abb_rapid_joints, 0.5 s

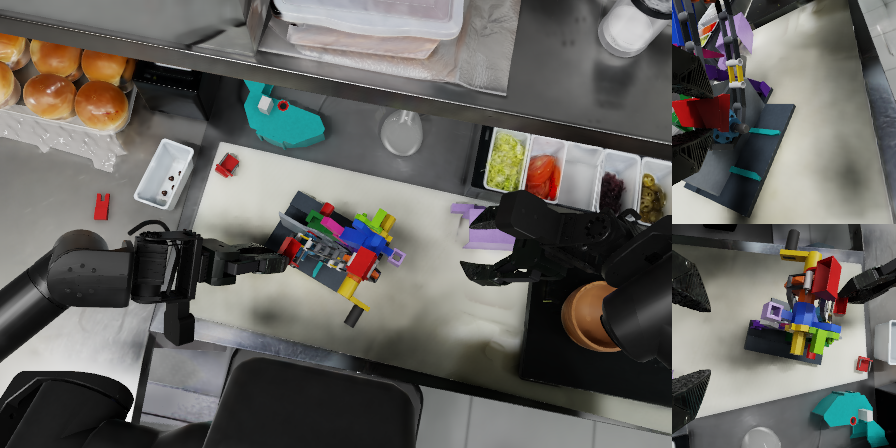R joints -61 -76 58 -133 -41 50 51, 365 -170 282, 5 52 -85, 100 -8 1, 55. L joints 21 58 -1 -131 -77 -46 -22, 301 128 152, 34 -62 -71, 22 78 -58, 28. Camera 153 -9 1110, 23 6 -97, 23 -97 0
T_ROB_R: MoveAbsJ [-61.1,-75.5,58.4,-133.2,-41.4,49.8,51.3], vmax, fine, tool0;
T_ROB_R: g_MoveTo 55.3;
T_ROB_L: MoveAbsJ [20.6,58.2,-1.0,-131.1,-77.4,-46.0,-21.7], vmax, fine, tool0;
T_ROB_L: g_MoveTo 27.5;

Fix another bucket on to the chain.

T_ROB_R: g_MoveTo 56.4;
T_ROB_L: MoveAbsJ [18.4,57.8,-2.1,-130.3,-77.1,-46.2,-22.2], vmax, fine, tool0;
T_ROB_L: g_MoveTo 15.4;
